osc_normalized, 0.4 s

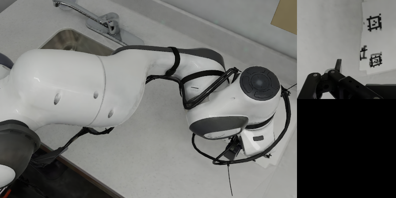R 541 -465 120, 23 -5 -97, 96 -13 23, 88. Camera 65 -455 926, 48 28 -83, 50 -87 0

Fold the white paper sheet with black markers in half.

[0.004, -0.007, -0.003, 0.003, -0.003, -0.004, -1.00]
